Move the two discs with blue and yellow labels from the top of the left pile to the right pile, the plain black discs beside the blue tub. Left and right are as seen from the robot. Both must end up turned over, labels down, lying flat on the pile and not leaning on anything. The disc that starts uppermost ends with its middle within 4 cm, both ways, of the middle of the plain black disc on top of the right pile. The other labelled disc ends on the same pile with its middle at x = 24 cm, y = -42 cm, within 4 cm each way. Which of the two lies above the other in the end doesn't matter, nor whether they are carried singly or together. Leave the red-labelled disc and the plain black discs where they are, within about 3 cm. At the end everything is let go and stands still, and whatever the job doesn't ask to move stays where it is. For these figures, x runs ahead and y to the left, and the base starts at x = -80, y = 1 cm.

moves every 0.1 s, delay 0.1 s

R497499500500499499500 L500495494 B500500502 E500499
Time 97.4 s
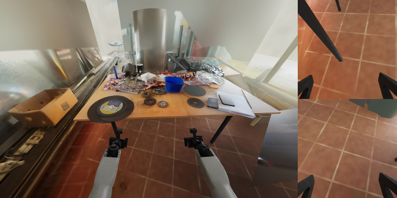C534 R585683369505560580599488503089e579655217 L439684368491562578599517498089e448655217 E500536

R491497501501498499500 L500491488
R485495499502496497500 L500480476
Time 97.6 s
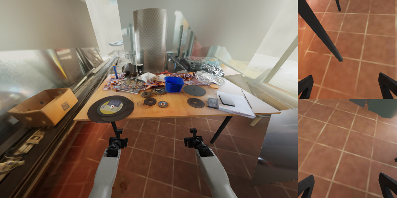C534 R584683369504560580599488504090e579655217 L439682367491561578599517499089e448655216 E500536

R478493498503494495500 L501476465500502500500
R471491497504492494500 L502465467502506502500
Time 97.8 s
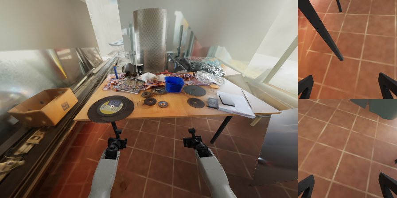C534 R581683368504559580599485506090e580655216 L439677362491561579599517498089e447654212 E500536

R469490496505491493500 L501458473504508504500
R467489496505491492500 L499447485507512506500
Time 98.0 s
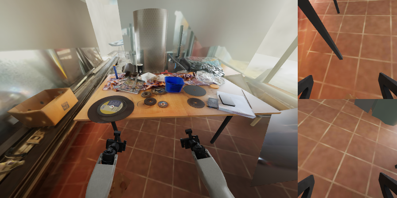C534 R573681367501556583597479513090e581655214 L440669354494560580598519493089e442653204 E500536

R467489495505491492500 L501441493508515506500
R466489496505491492500 L500437498508516508500
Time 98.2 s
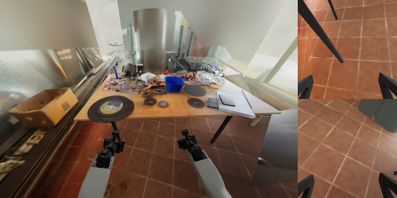C534 R568680366499555584595475517090e583654213 L440661353499557582597521486089e436651202 E500536

R466488496505491492500 L500436499509516508500
R466488496505491492500 L502437500509517507500
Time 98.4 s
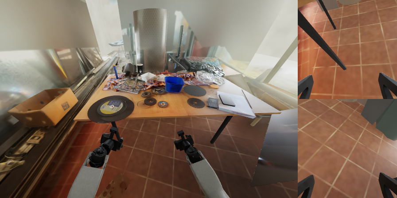C534 R559678365496552585591467524090e584654212 L441645352508551586592529475089e423648202 E500536

R466487497505490492500 L502438500508517507500
R466487497505490492500 L502439502506517508500
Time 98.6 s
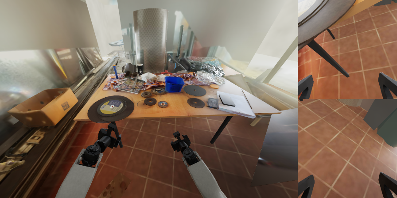C534 R552677363493550586587461529090e586654212 L441634352516547587588534466089e413643204 E500536

R467487498505491492500 L501439504506516509500
R466484499506491492500 L498445509503516510500
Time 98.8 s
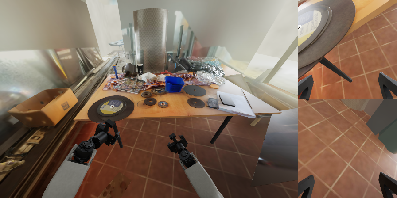C534 R547677362491549587584457533090e588654212 L442625352521546586583538459089e406640207 E500536

R465483499506490493500 L497452512499515510500
R465483498506490493500 L494463516495512511500e449456544
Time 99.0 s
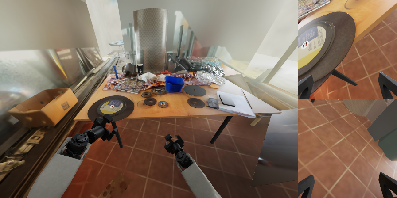C534 R540675361488547587579451537090e589653213 L442616353528546584576543451089e397634212 E500536

R466484498506491492500 L491470520493510511500e452452546
R464483497507491492500e499500509 L489479521491508511500e458452545
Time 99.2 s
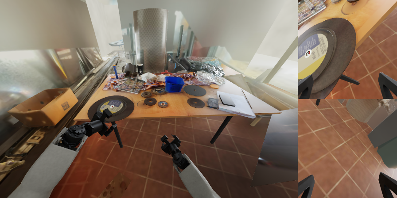C534 R533672359485545588574446540090e590653214 L442610355531551580569545444089e388627220 E500536

R463483497507491493500e498500510 L487484522490506511500e464452544
R463483495506491493500 L486488522490504510500e472455541
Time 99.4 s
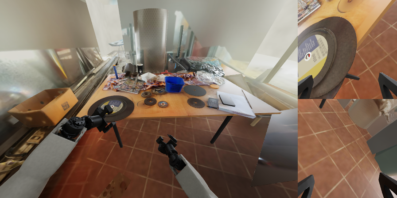C534 R527670358483542589568439542090e591653216 L441608358532558575563546438089e382619227 E500536

R461482495507491493500 L486491521489503509500e477458538
R464481496508492493495 L486492521490502508500e482461536
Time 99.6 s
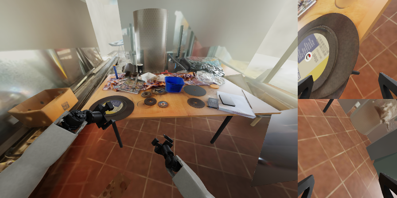C534 R518668356478540589562435544090e591653218 L440608361531565570559544433089e378613233 E500536

R465482496507492493495 L486493521490502508500e485463535
R466481496507492493495 L486493521490502508500e488464534
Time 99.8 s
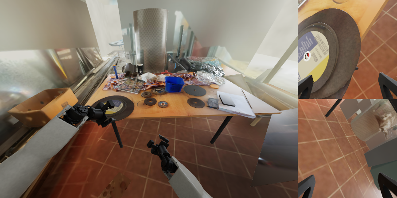C534 R511666354475537590556430544086e591653220 L439608364529570565556542429089e375608239 E500536

R464480495508492493500e493500512 L486493521490501508500e491466534
R465480494508493494495e490501510 L485492521490501508500e494468534
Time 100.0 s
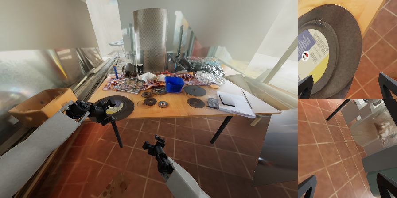C534 R503662353472533590547423543082e590653223 L438609367527576559553539425089e374602244 E500536

R462481491508493495500 L485492521490502509500e496469535
R459481490508492495494 L485492522490502509500e498470536
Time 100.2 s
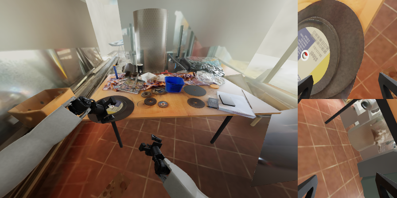C534 R498660351470531590543420542079e589653224 L437609368526579556551538423089e373600248 E500536

R463479493508493494500 L485492523489502509500e501471537
R465479494509494494494 L485492523488502509500e503471538
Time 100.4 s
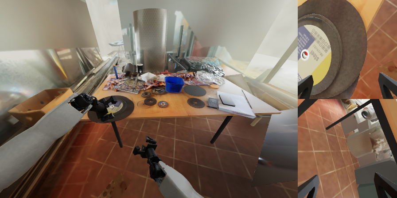C534 R488657347465527590536416540074e588653227 L435610371523584550548535419089e373596253 E500536

R465479494509494495500e485501510 L484492524488502509500e506472540
R465480492509494495494e483501508 L484492525487502510500e509472542
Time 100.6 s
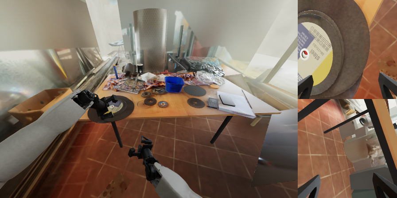C534 R484654346463524590532412536071e587653229 L434610373520586546546533418089e373593257 E500536

R461481489508493495500 L485492527486502510500e512472544
R460483487508493495493 L486492529485503511500e516471548
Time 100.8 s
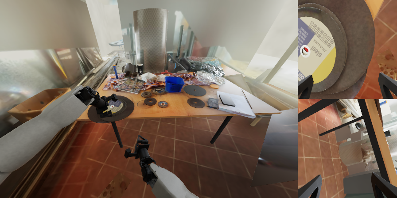C534 R477650344461520590527409532067e584653230 L432610375517590540545530416089e374590261 E500536

R464479493509494495495 L487492530484504511500e518469550
R465479493509494495493 L485493531483504512500e521467551
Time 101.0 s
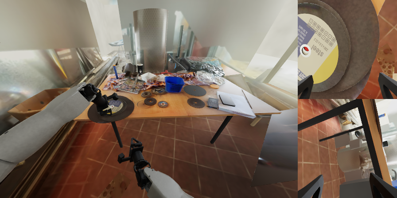C534 R469648340457517588522407529063e582653232 L431611378513593534542526413089e376588266 E500536

R465479493509494495500e482500510 L484493532482504512500e523465552
R465479492509494495494e480500508 L484493533482505511500e526465552
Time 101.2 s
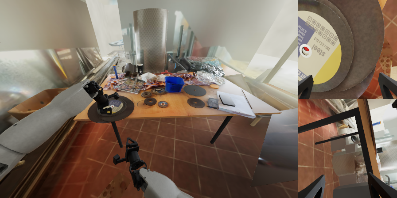C534 R463644340454513588517404523058e580653235 L429612381510596527539521411089e378585271 E500536

R460481487508493496500 L484494533482506510500e528465551
R461484486508493495493 L484495532482507508500e529466549
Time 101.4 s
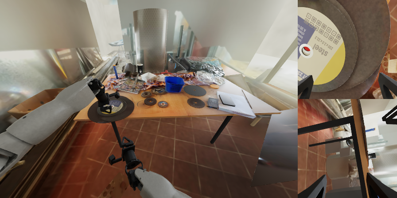C534 R454641336450509586512402517053e575653237 L427613385506598517536514408089e381580279 E500536

R465481491509494495495 L484496531483507506500e530468546
R469479495508495496495 L485496529484508503500e530471542
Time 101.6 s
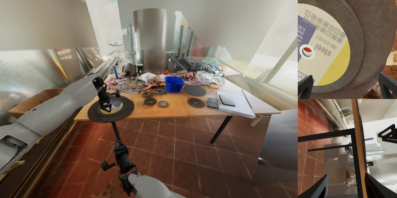C534 R449640333447507585508401514049e573652239 L426614388503599510533508406089e384578283 E500536

R471481495507495496500e483497510 L488497527487508501500e530474537
R475485494506495496500e484498505 L492497523490506499500e527479530
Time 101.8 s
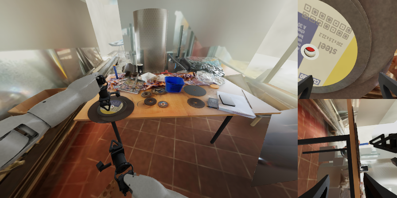C534 R444636333445504584505401509046e571652242 L422615392501600499527499404089e389573290 E500536

R477488492505495497500 L496497518492505498500
R481492493504496498500 L497499513493505498500
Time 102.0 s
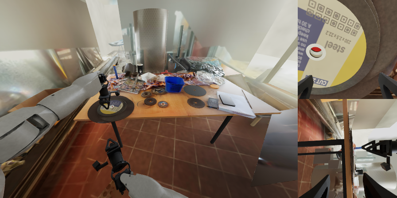C534 R438632331442502582503400504046e568651243 L421616396502600491522490403089e395570296 E500536

R485494496503497498500 L497503512494504498500
R489493499503498499495 L499504508495503498500e514487513
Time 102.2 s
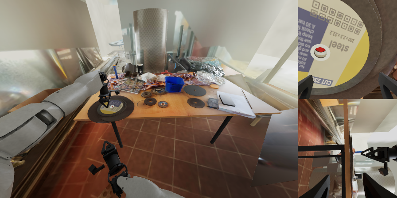C534 R436633329441502581501400503046e567651244 L420616398502599487520487403089e398569299 E500536

R491492500503499499495 L499500507497502499500e510486510
R494495499 L498493506
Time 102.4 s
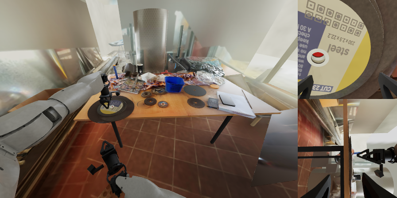C534 R435632330441501580500400501041e566651245 L420619398503598481517481403089e402567302 E500536

R497496500 L499492505
R497497500 L499497502
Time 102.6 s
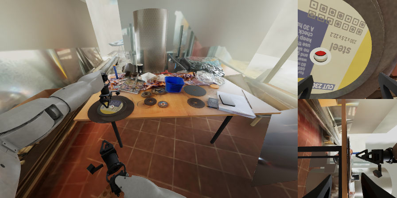C534 R434631330441500580500400501041e566651245 L419618399502598482517482403089e402566302 E500536

R497497500
R497497500
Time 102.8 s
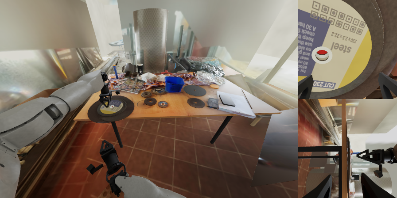C534 R434631330441501580500400501041e565651245 L419617400502598482517482403089e402565302 E500536

R498497500
hold
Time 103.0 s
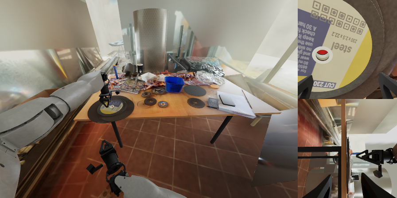C534 R434631330440500580500400500041e565651245 L419617400503598482517482403089e402565302 E500536

hold
hold
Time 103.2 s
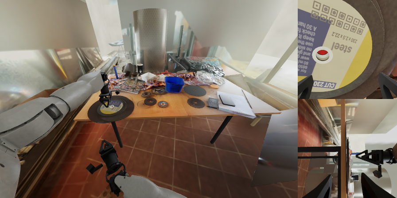C534 R434631330440500580500400500041e565651246 L419617400503598482517482403089e402565302 E500536

B505500500
B510500500
B515500500
B518500500
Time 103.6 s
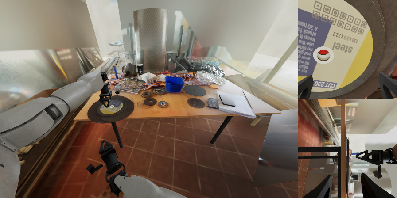C534 R434631330440500580500400500041e565651246 L419617400503598483517482403089e402565303 E500536

B519500500
B519500500
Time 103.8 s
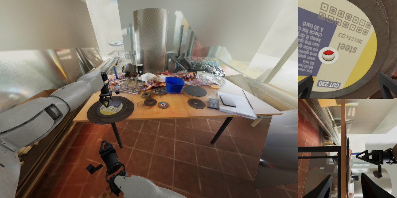C535 R431631328441500581500400500041e562651243 L417617398503598483516482403089e399566301 E500536

B519500500
B519500500
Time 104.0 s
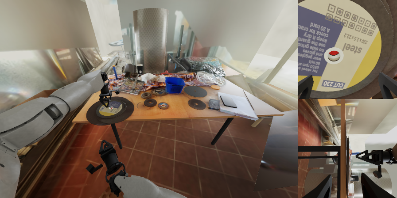C536 R434633327440500580500400500041e566653243 L420619397503598483518482403089e403568299 E500536

B520500500
B520500500
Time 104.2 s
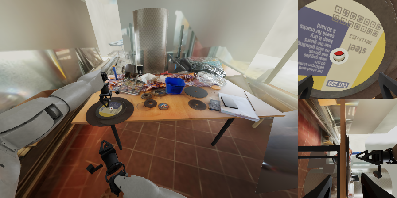C536 R432635327439500580500400500041e564655244 L417621397503598483518482403089e401569300 E500536

B520500500
B519500500
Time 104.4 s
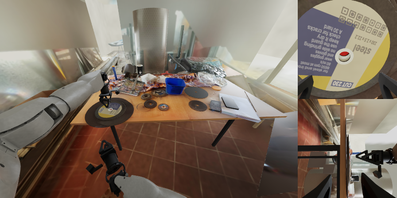C536 R434633328441500581500400500041e564653242 L420619398503598482516482403089e402568301 E500536

B519500500
B519500500
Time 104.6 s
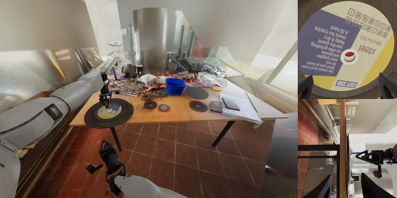C536 R431634325441500581500400500041e562654241 L417620396503598483517482403089e399569298 E500536

B519500500
B519500500
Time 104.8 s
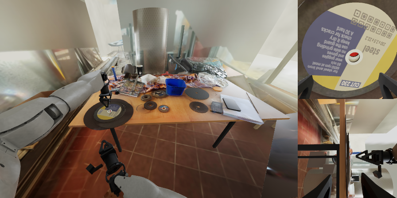C535 R431629325441500580500400500041e563649240 L417615395503598483517482403089e400563298 E500536

B520501500
B520501500
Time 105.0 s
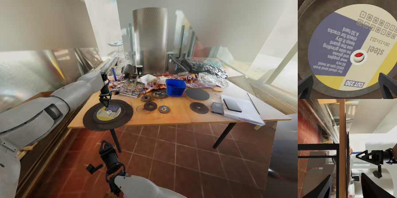C535 R438632326440500580500400500041e570652242 L423618396503598483517482403089e407566299 E500536

B520501500
B520501500
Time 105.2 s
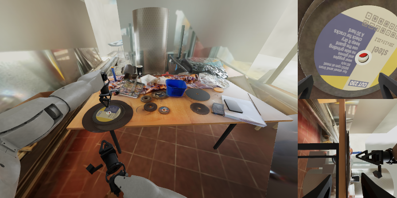C536 R433637330440500580500400500041e565657246 L419624400503598483517482403089e402572303 E500536

B519501500
B519501500
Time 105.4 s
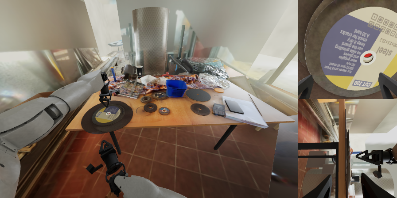C536 R432631324440500580500400500041e563651240 L417618394503598483517482403089e400566297 E500536

B514501500
B509501500
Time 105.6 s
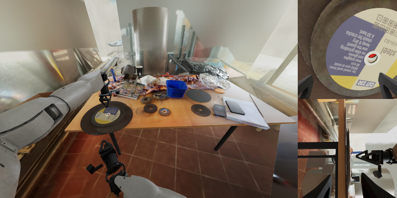C536 R433632325440500580500400500041e565652242 L418618395503598483518482403089e401566297 E500536

B505501500
hold
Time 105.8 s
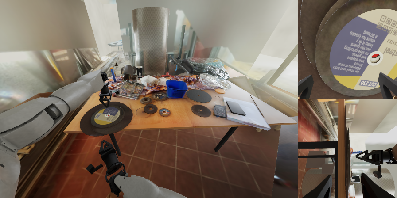C536 R433632325440500580500400500041e565652241 L418618395503598483518482403089e401566297 E500536

hold
hold
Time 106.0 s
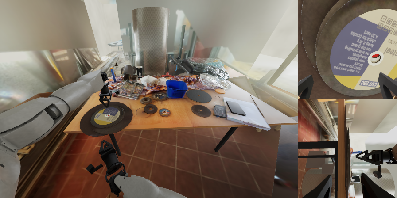C536 R432630327441500581500400500041e562650242 L418616397503598483516482403089e400565300 E500536

R500501501 L500502500
R499500501 L499505500
R499500503 L498511501
R498499505 L497517502e502498502
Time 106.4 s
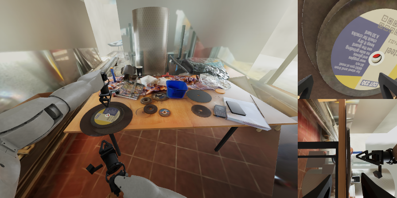C536 R431630327441500581500400500041e562650242 L417617398503599483516483403089e400565300 E500536

R497500507 L499522501e503498502
R496500508 L499518502
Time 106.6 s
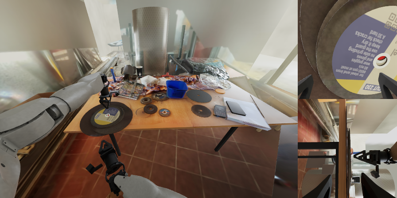C536 R431631328441501581499400500041e562650242 L417622398503598482516482403089e400565300 E500536

R496500511 L502512503
R496499513 L503510502
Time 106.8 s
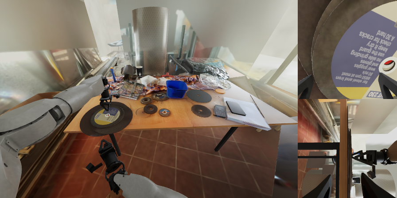C536 R430631330441501580499400501041e560649243 L416625398502598483516483403089e401566301 E500536

R496499513 L503511500
R496499513 L502514497e499499500
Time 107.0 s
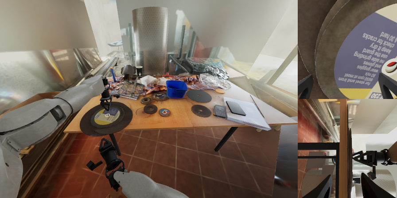C536 R429631332441501580499400500041e559649244 L416626399502599483516483403089e401566301 E500536

R497499510 L502511496e497497499
R500500500 L500500500 B500500500
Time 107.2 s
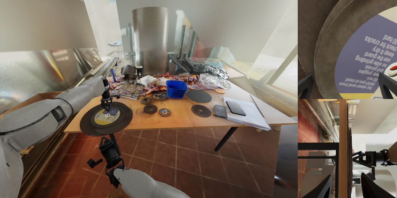C536 R429631334441501581499400500041e558649245 L417627399503599483516483403089e401566301 E500536

R500500500 L500500500
hold
